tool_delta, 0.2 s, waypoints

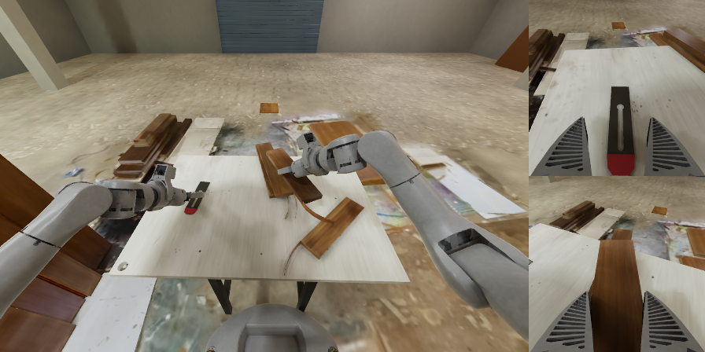R 101 501 603, -28 69 66, 92 0 39, 85. L -305 571 536, 9 71 70, 99 0 -12, 103. Base. Camera 629, 0 67 75, 100 1 0

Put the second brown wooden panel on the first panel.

R458512465498499503459 L500500500500500500502 B500500500
